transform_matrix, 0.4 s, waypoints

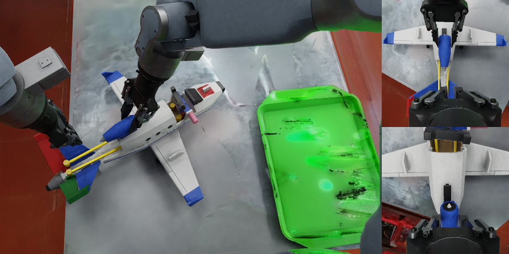R 479 48 161, -10 49 -86, -98 -18 1, 34. L 444 150 245, 4 -16 -99, -98 -20 -1, 13. Camera 113 41 900, 38 -16 -91, -38 -92 0
right matrix: 0.153 -0.983 -0.099 0.479 -0.851 -0.181 0.493 0.048 -0.503 0.009 -0.864 0.161; gripper: 0.034
left matrix: 0.201 -0.979 0.041 0.444 -0.965 -0.205 -0.162 0.150 0.167 -0.007 -0.986 0.245; gripper: 0.013

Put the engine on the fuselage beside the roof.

right matrix: 0.146 -0.985 -0.091 0.484 -0.858 -0.172 0.484 0.030 -0.493 0.007 -0.870 0.159; gripper: 0.000
left matrix: 0.202 -0.979 0.042 0.444 -0.965 -0.206 -0.161 0.150 0.166 -0.008 -0.986 0.245
